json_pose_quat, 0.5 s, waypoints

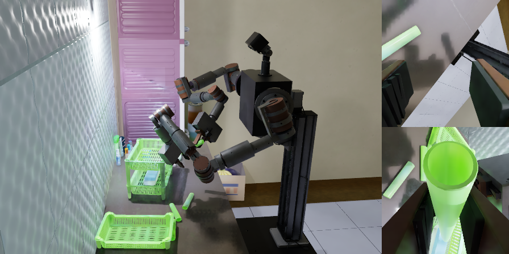R 317 159 276, 54 59 -60, 67 12 73, 18. L 388 198 204, -48 -25 -84, -58 -62 52, 42. Camera 528 1773 958, -10 -93 -34, -99 11 0
{"right": {"position": [0.317, 0.159, 0.276], "rotation": [0.072, 0.494, 0.746, 0.440], "gripper": 0.018}, "left": {"position": [0.388, 0.198, 0.204], "rotation": [0.221, 0.882, -0.377, -0.180], "gripper": 0.042}}

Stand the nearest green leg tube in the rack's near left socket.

{"right": {"position": [0.385, 0.172, 0.352], "rotation": [-0.074, 0.674, 0.475, 0.561], "gripper": 0.000}, "left": {"position": [0.372, 0.274, 0.144], "rotation": [0.081, 0.707, -0.699, -0.065], "gripper": 0.041}}
